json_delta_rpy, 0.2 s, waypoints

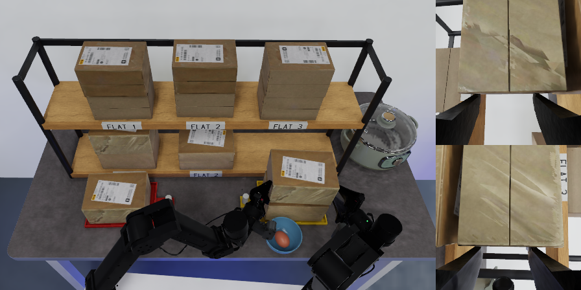R 287 -391 168, 90 42 -8, 8 0 100, 50. L 294 -179 177, 84 -54 9, 10 -1 -100, 58. Camera -246 -16 1084, 61 -1 -79, 2 -100 2

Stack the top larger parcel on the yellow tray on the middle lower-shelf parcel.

{"right": {"position": {"x": -7.9, "y": 35.2, "z": 5.8}, "rotation": {"roll": 0.9, "pitch": -1.0, "yaw": 9.7}, "grip": 0.55}, "left": {"position": {"x": -22.2, "y": -19.9, "z": 6.0}, "rotation": {"roll": 0.3, "pitch": -1.4, "yaw": -9.4}, "grip": 0.65}}
